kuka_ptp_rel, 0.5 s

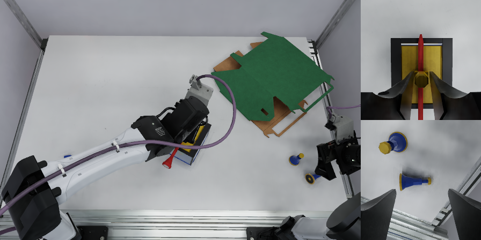R joints -45 88 58 -55 -23 -67, 211 -466 78, 32 22 -92, 40 -91 -8, 83. L joints -54 102 80 -28 -19 -18, 304 -29 145, 61 -30 -73, -47 -88 -2, 20. Camera 1 -7 860, 42 0 -91, 1 -100 0

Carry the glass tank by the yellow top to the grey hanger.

R: PTP_REL {A1 -0.19, A2 0.23, A3 0.20, A4 -0.24, A5 -0.29, A6 -0.18}
R: GRIP(84.5)
L: PTP_REL {A1 6.67, A2 -8.96, A3 -7.32, A4 0.45, A5 4.85, A6 5.20}
L: GRIP(0.0)
